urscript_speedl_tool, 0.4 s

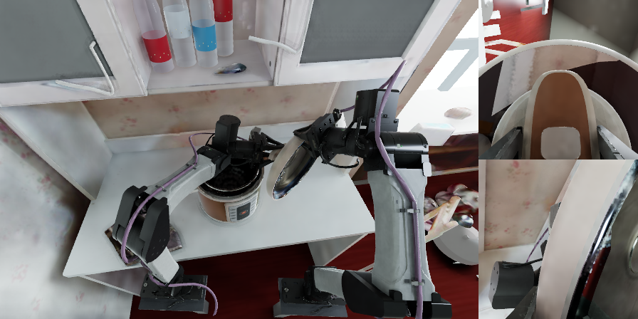R 158 384 393, -54 52 66, 43 84 -32, 18. L 125 501 440, 98 17 7, 16 -97 18, 44. Camera 823, 0 78 63, 100 0 0

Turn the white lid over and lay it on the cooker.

speedl(in_tool([0.000, -0.001, 0.000, 0.01, 0.00, 0.00]), a=5) # right
rq_move(255) # right
speedl(in_tool([0.001, -0.003, 0.000, 0.01, 0.00, 0.00]), a=5) # left
rq_move(255) # left
